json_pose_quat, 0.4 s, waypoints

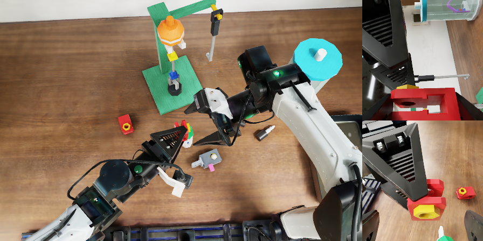R 231 -26 252, -19 87 -45, 98 20 -1, 78. L 219 4 235, 66 -75 -6, -2 6 -100, 54. Camera -1 5 890, 36 0 -93, -4 -100 -1
{"right": {"position": [0.231, -0.026, 0.252], "rotation": [0.408, -0.541, -0.659, -0.326], "gripper": 0.078}, "left": {"position": [0.219, 0.004, 0.235], "rotation": [0.248, -0.247, 0.685, -0.638], "gripper": 0.054}}

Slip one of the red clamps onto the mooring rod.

{"right": {"position": [0.232, -0.013, 0.249], "rotation": [0.411, -0.541, -0.655, -0.331]}, "left": {"position": [0.219, 0.004, 0.236], "rotation": [0.248, -0.249, 0.684, -0.639], "gripper": 0.014}}
